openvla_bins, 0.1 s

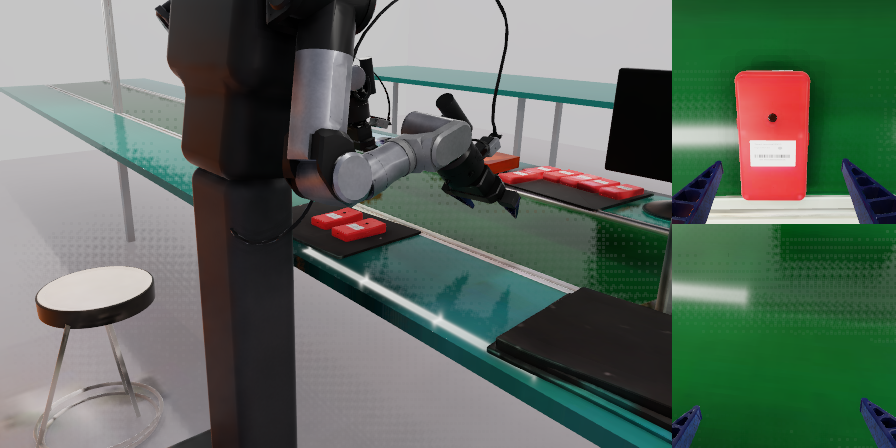R 339 -32 1307, 56 40 72, 71 22 -67, 103. L 73 -147 1720, 19 88 44, 59 25 -76, 84. Camera 474, 0 -95 -32

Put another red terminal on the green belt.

128 128 128 128 128 128 255 125 130 118 128 128 128 210
